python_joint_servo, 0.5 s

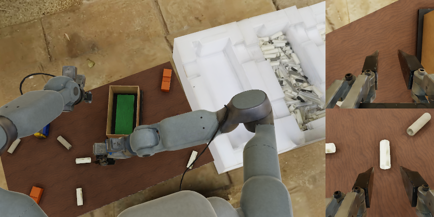R joints -3 67 -72 98 59 -27 4, 354 193 236, 14 68 -72, 98 -19 1, 37. L joints 132 68 -60 -84 -144 27 -15, 576 164 284, 25 -8 -97, -31 -95 0, 27. Camera 98 -5 1447, 29 -9 -95, -29 -96 0
right.servo_j([-0.059, 1.169, -1.248, 1.713, 1.037, -0.477, 0.078])
right.gripper.move(0.037)
left.servo_j([2.312, 1.183, -1.045, -1.466, -2.522, 0.465, -0.266])
left.gripper.move(0.027)

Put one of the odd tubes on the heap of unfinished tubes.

right.servo_j([-0.050, 1.190, -1.301, 1.672, 1.064, -0.412, 0.094])
right.gripper.move(0.036)
left.servo_j([2.297, 1.206, -1.010, -1.462, -2.538, 0.453, -0.238])
